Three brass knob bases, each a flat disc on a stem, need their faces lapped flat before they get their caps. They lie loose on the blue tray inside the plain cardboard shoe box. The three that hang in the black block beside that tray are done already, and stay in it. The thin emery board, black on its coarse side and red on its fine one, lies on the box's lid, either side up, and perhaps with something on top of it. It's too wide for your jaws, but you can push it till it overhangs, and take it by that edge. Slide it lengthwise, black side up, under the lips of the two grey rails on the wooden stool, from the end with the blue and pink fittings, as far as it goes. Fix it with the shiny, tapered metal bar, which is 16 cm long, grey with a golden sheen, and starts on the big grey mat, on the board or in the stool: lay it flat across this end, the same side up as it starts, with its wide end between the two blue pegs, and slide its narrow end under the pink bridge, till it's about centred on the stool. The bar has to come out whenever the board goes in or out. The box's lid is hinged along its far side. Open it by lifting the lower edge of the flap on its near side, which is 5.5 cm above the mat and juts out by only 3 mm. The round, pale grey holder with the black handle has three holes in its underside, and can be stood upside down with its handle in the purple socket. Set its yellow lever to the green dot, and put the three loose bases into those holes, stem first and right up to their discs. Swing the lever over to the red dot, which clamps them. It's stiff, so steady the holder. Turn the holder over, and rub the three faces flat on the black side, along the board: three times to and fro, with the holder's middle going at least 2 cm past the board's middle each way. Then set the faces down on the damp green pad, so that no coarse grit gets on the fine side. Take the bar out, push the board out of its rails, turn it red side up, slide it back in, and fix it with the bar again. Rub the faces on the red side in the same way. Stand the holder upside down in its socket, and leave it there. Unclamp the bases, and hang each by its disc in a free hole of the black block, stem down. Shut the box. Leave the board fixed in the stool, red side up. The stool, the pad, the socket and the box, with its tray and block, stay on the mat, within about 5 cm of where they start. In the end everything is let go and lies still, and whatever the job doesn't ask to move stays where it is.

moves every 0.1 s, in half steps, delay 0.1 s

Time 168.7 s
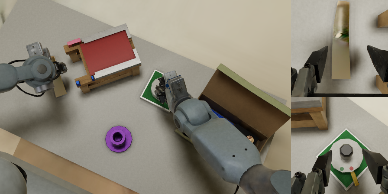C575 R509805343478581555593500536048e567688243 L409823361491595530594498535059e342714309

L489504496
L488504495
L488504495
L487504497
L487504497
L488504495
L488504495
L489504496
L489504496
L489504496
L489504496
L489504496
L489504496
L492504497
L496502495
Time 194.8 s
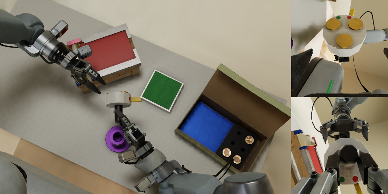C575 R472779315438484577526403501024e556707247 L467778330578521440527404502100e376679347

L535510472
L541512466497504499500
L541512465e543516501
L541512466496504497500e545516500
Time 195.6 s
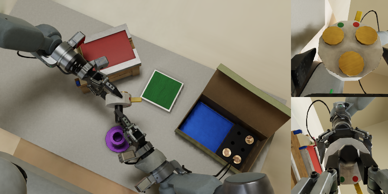C575 R472779315439484577526403501024e556707247 L479782321576519438526404503081e385683348

L503500496500500500460
L501502497500500500460
L500502496500500500460
L501502497500500500460
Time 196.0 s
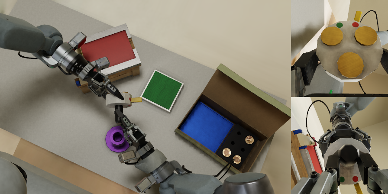C575 R472779315439484577526403500024e556707247 L479782321576519438526404503078e386683348

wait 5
R498500501498500501522
R498500501500500500522
R498498501500500500519
R499504498497500499507 L500494500
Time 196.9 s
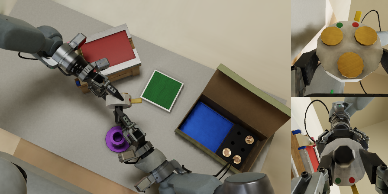C575 R472778315439483577526404500041e556707247 L479783320576520438527404502078e386684348

R501504497 L501494502
R503506496 L501496502
R503508496 L501496502
R503508496 L501496502
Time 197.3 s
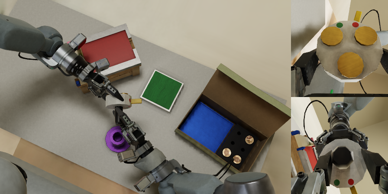C575 R472778316439483577527404500045e557706247 L479782320576519438527404503078e386684348

R514512480 L501496502
R527514464 L501496502
R542524441493500499500e522498436 L502496504
R551530428487500500500e530492416 L500496504e518492505
R550542447463504498500 L498506492523504497490e506470508
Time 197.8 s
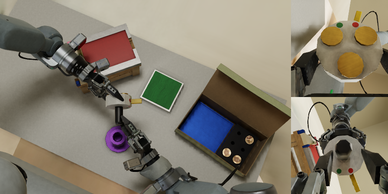C575 R478780308438486577526404503045e560705240 L479782320576519438526404503078e386683348

R530548470443504497500 L497520479547508495490
R518540482435504499494 L495514471552508492490
R514540482431504500494e541422457 L495514467555510493490
R514538482431504500492e533428457 L496512464555510493490
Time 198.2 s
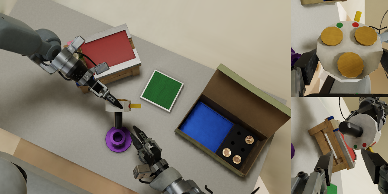C575 R485794299441527576524416548041e569691230 L478788318574540445522410463078e383674350

R516534488433506500494 L498508463554510491490e462468499
R513534489436506500493 L495512462554508491490e462478496
R511536486436504500495 L500510464553508490490
R516542483432504498494 L498510461554510491490
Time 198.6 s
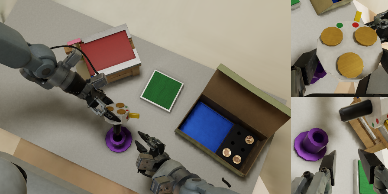C575 R489802295445558560527445579034e573680227 L478791314573555460515429431078e378669350

R519540489432504498500e500482536 L494514461555510493490
R513532496444502499494e494496543 L495514458554510491490e514508502
R519532502452502497495 L495514458554510491490e518524500
R515526499465502497500 L493518459552508492490
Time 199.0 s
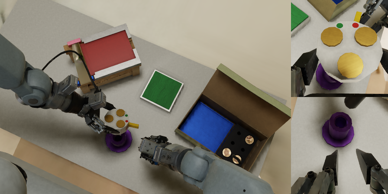C575 R491809291446580527529487595028e573677234 L478793310575563481506465406078e382668350

R513516505480500496500 L493520454550508493490
R510510497490500498500 L493530463534506497490
R505504502 L492538470520504499490e510558488
R504504498 L496538491511502499490e495546489
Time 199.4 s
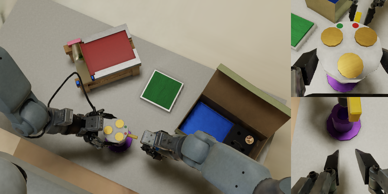C575 R493811291448583517529499596026e572677241 L477797303577564497500496400078e389676350

R503502496 L499532498
R501502497 L503516505
R500502496 L503504501
R500502496 L504498500
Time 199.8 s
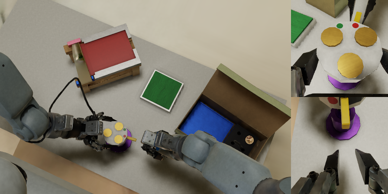C575 R493812291448584517530499596026e572677241 L476802303577564499499499400078e389682348

R500502496 L504498498
R500502496
R500502496
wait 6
L500506500
L497512499
L497512499
